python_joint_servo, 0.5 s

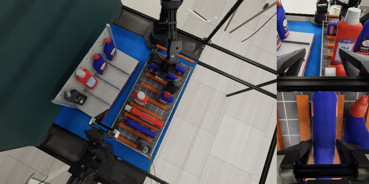R joints 31 -3 28 -7 72 123, -126 -201 113, 17 -3 -99, -1 -100 3, 44. L joints -1 -56 68 -3 -4 -1, 0 183 262, 0 -99 -16, -100 -1 6, 63. Camera -139 164 1029, 9 -19 -98, -90 -44 0
right.servo_j([0.534, -0.049, 0.487, -0.129, 1.252, 2.152])
right.gripper.move(0.044)
left.servo_j([-0.010, -0.972, 1.192, -0.044, -0.063, -0.022])
left.gripper.move(0.063)

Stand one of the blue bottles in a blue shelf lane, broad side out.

right.servo_j([0.402, -0.274, 0.463, -0.022, 1.292, 2.079])
right.gripper.move(0.000)
left.servo_j([0.026, -0.878, 1.045, -0.026, 0.264, -0.339])
